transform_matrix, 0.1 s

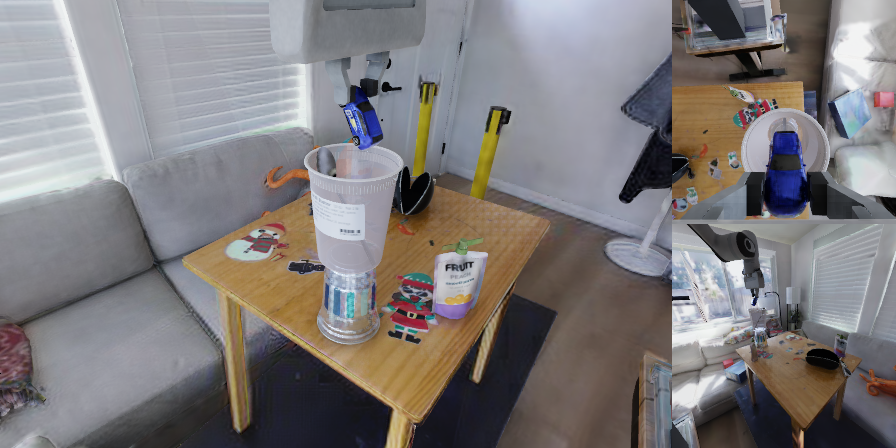R 556 229 343, -1 0 -100, 11 99 0, 29. Camera 332 592 431, 49 -71 -52, -82 -57 1
matrix: -0.994 0.109 -0.015 0.556 0.109 0.994 -0.001 0.229 0.015 -0.003 -1.000 0.343; gripper: 0.029

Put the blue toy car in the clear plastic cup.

matrix: -0.994 0.109 -0.012 0.555 0.109 0.994 0.001 0.230 0.012 0.000 -1.000 0.321; gripper: 0.024
